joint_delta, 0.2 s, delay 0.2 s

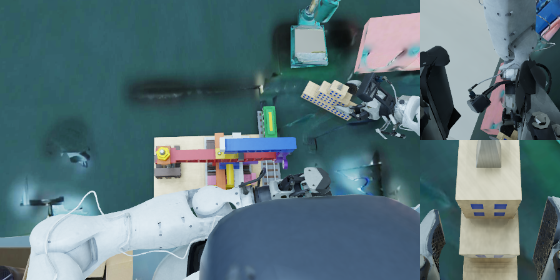R joints -21 -46 -21 -30 -42 -49 -42, 527 -350 81, 48 72 -50, 84 -55 1, 67. L joints 43 -70 1 -93 104 23 20, 254 -197 288, 9 -96 26, -53 -27 -81, 43. Camera 170 52 1050, 26 -2 -97, -7 -100 0

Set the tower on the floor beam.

R491477502526504496497499 L500500500500500500500501
